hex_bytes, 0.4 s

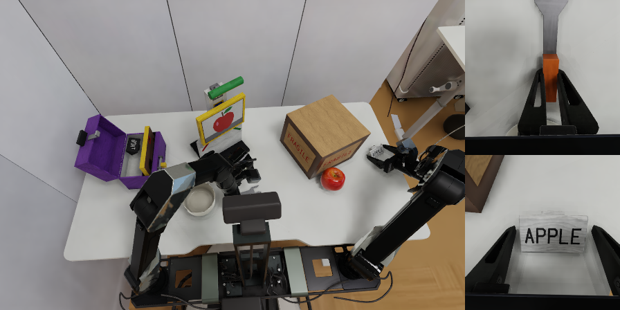R 545 814 497, -48 42 77, 84 -1 54, 86. L -8 807 325, 20 98 7, 30 1 -95, 16. Camera 829, -2 86 52, 100 2 0

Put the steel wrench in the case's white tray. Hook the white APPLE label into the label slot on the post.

7E77F780C8007EC8118687FE7F87FC8147FA803FFF
